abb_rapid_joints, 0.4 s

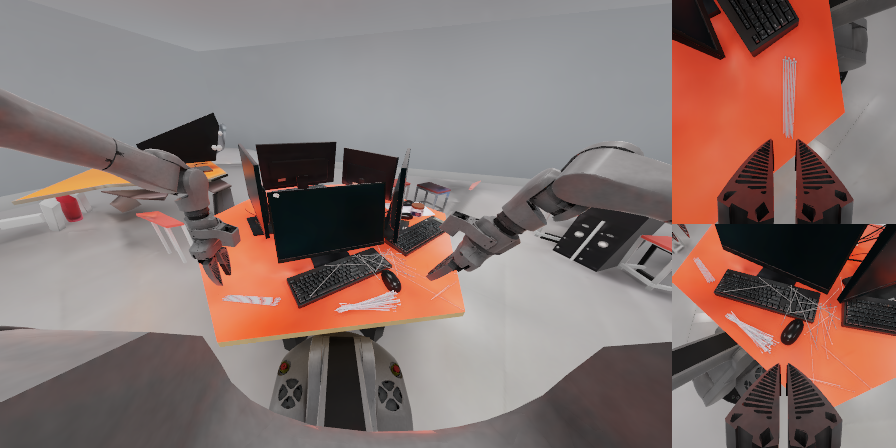R joints -70 -86 -4 -128 62 -74 34, 188 -275 159, 27 30 -91, 74 -67 0, 10. L joints -48 54 164 -95 -33 10 -54, 222 414 97, 0 0 -100, -100 6 0, 39. Base. Camera -241 25 587, 86 0 -50, 1 -100 1
T_ROB_R: MoveAbsJ [-70.3,-85.6,-3.8,-128.0,61.8,-74.1,33.9], vmax, fine, tool0;
T_ROB_R: g_MoveTo 10.3;
T_ROB_L: MoveAbsJ [-48.5,54.5,163.9,-94.6,-32.7,10.5,-53.9], vmax, fine, tool0;
T_ROB_L: g_MoveTo 39.4;
Set_base [0.0,0.0,0.0];

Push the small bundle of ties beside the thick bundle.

T_ROB_R: g_MoveTo 11.2;
T_ROB_L: MoveAbsJ [-44.1,55.7,158.3,-100.0,-31.6,17.5,-51.5], vmax, fine, tool0;
T_ROB_L: g_MoveTo 40.6;
Set_base [-0.3,0.0,0.0];
